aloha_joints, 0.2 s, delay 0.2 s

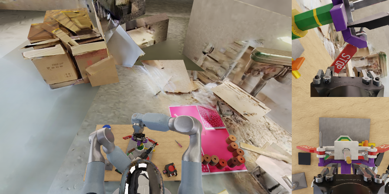R joints -124 -84 80 83 -156 -17 59, 468 25 567, -4 1 -100, -22 -98 0, 35. L joints 151 83 -57 -105 142 -46 69, 464 -109 525, 75 -64 -19, -2 -30 95, 49. Camera -59 1 1676, 68 -3 -74, -1 -100 2
[2.644, 1.452, -1.003, -1.840, 2.485, -0.809, 1.200, 0.47, -2.170, -1.463, 1.402, 1.453, -2.719, -0.290, 1.038, 0.34]

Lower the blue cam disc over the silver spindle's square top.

[2.625, 1.437, -0.934, -1.939, 2.384, -0.812, 1.351, 0.86, -2.119, -1.441, 1.424, 1.466, -2.676, -0.318, 1.091, 0.34]
